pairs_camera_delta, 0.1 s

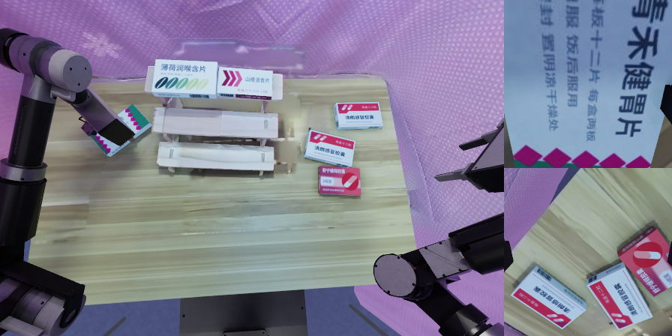R 400 -13 424, -2 21 98, -70 70 -16, 82. L -345 -104 572, -12 17 98, -70 -72 4, 69. Camera 595, 5 -22 -98

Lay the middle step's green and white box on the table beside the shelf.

R: rotation rx=+0.1 ry=+0.0 rz=+0.0 | L: position x=-1 y=+1 z=+17 rotation rx=+0.1 ry=-0.1 rz=-0.6 grip=-1
